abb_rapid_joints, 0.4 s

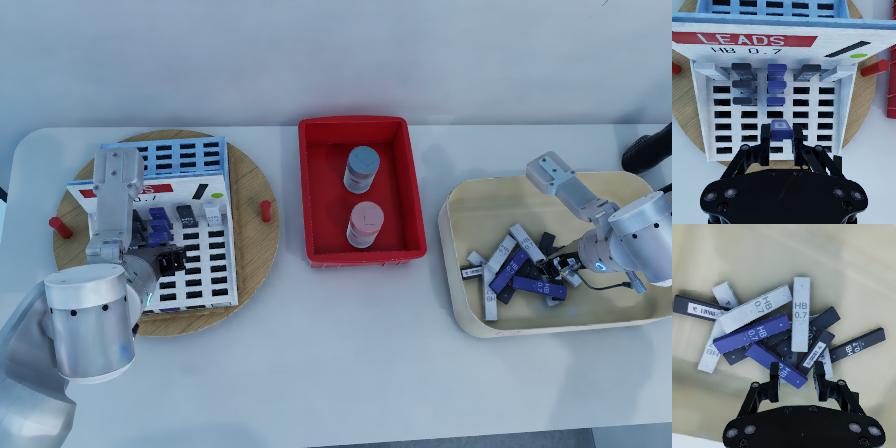R joints 99 34 -113 -76 121 63 -29, 538 -206 101, 23 -7 -97, 48 -86 17, 31. L joints -80 66 76 -97 -129 49 52, 526 358 180, 52 2 -85, 8 -100 3, 19. Camera 300 203 868, 35 -10 -93, -3 -99 10
T_ROB_R: MoveAbsJ [99.4,33.8,-112.8,-76.2,120.8,62.8,-29.4], vmax, fine, tool0;
T_ROB_R: g_MoveTo 30.8;
T_ROB_L: MoveAbsJ [-79.7,66.1,75.7,-96.9,-128.9,48.6,52.0], vmax, fine, tool0;
T_ROB_L: g_MoveTo 18.8;

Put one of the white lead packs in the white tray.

T_ROB_R: MoveAbsJ [102.6,29.4,-120.4,-73.6,129.1,59.6,-33.1], vmax, fine, tool0;
T_ROB_L: MoveAbsJ [-80.3,63.3,76.2,-93.1,-129.9,49.9,53.6], vmax, fine, tool0;
T_ROB_L: g_MoveTo 6.7;
